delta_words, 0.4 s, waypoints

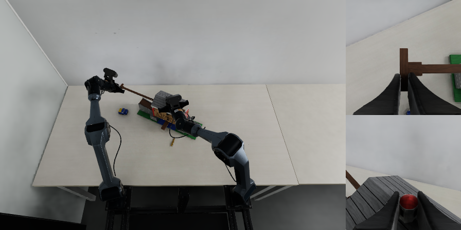R -25 855 640, -31 26 91, 95 1 32, 20. L -337 907 761, 27 79 55, 90 1 -44, 9. Camera 1070, -1 85 53, 100 1 0

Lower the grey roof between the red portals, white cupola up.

R right 2 down 16 near 11 tipnear 1 cw 1 tipright 1 close 20 L right 0 close 9
